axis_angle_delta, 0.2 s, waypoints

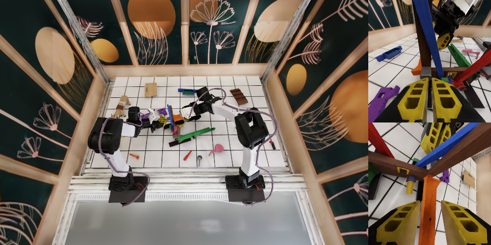R 367 5 105, 13 72 -68, 80 33 49, 36. L 335 121 94, 30 -92 -26, -95 -31 0, 3. Camera -182 3 951, 51 1 -86, -1 -100 -1

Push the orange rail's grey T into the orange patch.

right position: 1.5 -2.9 2.3; rotation: 0.15 -0.95 -0.27 19.1; gripper: 3.4
left position: 0.1 0.1 0.0; rotation: -0.02 -0.42 0.91 0.7; gripper: 0.3
